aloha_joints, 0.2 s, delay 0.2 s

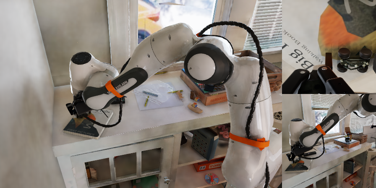R joints 2 23 25 -104 -29 140 47, 657 270 29, 31 -2 -95, 7 100 0, 54. Camera -165 555 714, 66 -49 -57, -60 -80 0
[0.029, 0.405, 0.438, -1.815, -0.513, 2.435, 0.814, 0.62]

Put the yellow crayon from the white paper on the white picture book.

[-0.002, 0.333, 0.461, -1.805, -0.432, 2.361, 0.765, 0.61]
